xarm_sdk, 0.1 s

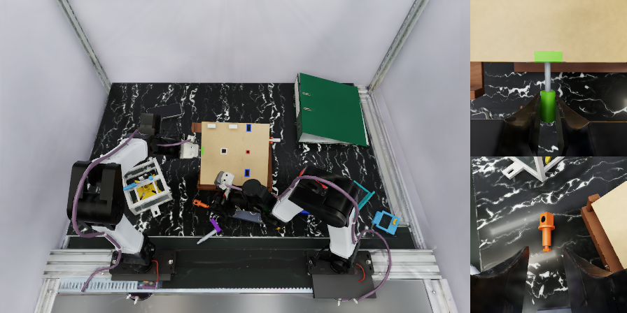R 189 96 46, 25 92 -29, 95 -29 -12, 40. L 367 180 97, 30 -72 -62, -89 4 -46, 15. Camera -178 10 968, 51 1 -86, 0 -100 -1
right.set_servo_cartesian([188.7, 95.6, 46.2, -158.3, -71.7, 52.0])
right.set_gripper_position(397)
left.set_servo_cartesian([367.1, 180.2, 97.4, -143.5, -39.1, -117.3])
left.set_gripper_position(151)

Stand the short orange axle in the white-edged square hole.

right.set_servo_cartesian([190.0, 106.6, 37.1, -159.3, -71.2, 53.0])
right.set_gripper_position(257)
left.set_servo_cartesian([367.9, 178.2, 98.5, -143.4, -39.1, -117.3])
left.set_gripper_position(0)
